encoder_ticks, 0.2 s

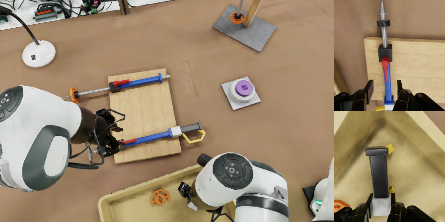R joints 42 17 30 -147 12 166 103, 107 -76 32, -15 13 -98, -69 -73 1, 31. L joints -39 8 -11 -139 -34 158 -107, 348 107 129, 0 -34 -94, 100 -2 0, 44. Camera 156 3 778, 35 -8 -93, -24 -97 0
2525,2240,2395,372,2184,3942,3221,31,1608,2138,1918,462,1657,3842,832,44

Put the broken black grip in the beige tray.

2524,2241,2395,374,2182,3940,3218,54,1606,2158,1913,467,1648,3860,834,44
